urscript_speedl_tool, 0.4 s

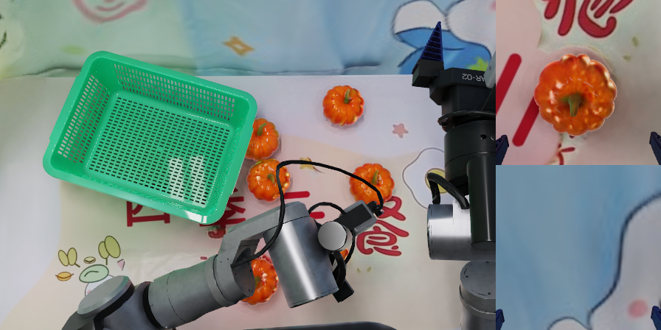R 312 627 355, 13 9 99, 99 -1 -13, 103. L 132 921 89, 30 95 11, 54 -7 -84, 103. Camera 1023, 0 97 26, 100 0 0

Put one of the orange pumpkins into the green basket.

speedl(in_tool([0.000, 0.000, 0.000, 0.00, 0.00, 0.00]), a=5) # right
rq_move(0) # right
speedl(in_tool([-0.003, -0.004, 0.063, 0.01, 0.03, 0.01]), a=5) # left
rq_move(0) # left
